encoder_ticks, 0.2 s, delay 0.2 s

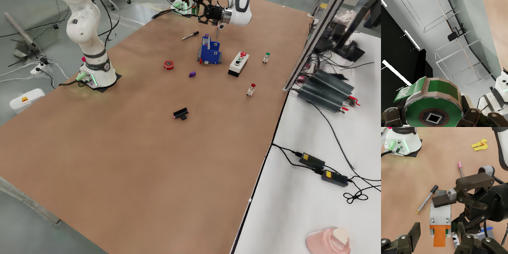R joints 30 -6 25 -130 47 145 -79, 292 13 311, -5 59 -81, 98 18 7, 59. L joints -50 45 22 -93 -80 55 -100, 283 37 278, -89 -44 10, 14 -48 -87, 70. Camera 859 -1163 863, -24 55 -80, 88 47 6
2395,1981,2332,574,2578,3694,1147,59,1479,2558,2296,988,1137,2670,911,70

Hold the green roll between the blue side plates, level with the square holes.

2400,2006,2338,582,2592,3717,1135,59,1479,2558,2296,988,1137,2670,911,30
